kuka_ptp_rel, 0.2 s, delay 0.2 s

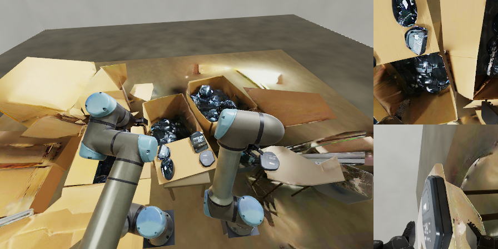R joints 71 -65 114 -80 -151 64, 320 -433 446, -68 -69 -26, 18 18 -97, 66. L joints 73 -126 112 -104 -82 -14, 377 281 763, 49 -1 -87, 1 100 0, 87. Camera -123 53 1306, 66 -4 -75, -9 -100 -3

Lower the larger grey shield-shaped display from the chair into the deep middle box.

R: PTP_REL {A1 -1.00, A2 -0.62, A3 1.60, A4 -2.38, A5 -1.06, A6 -1.65}
R: GRIP(56.0)
L: GRIP(87.6)
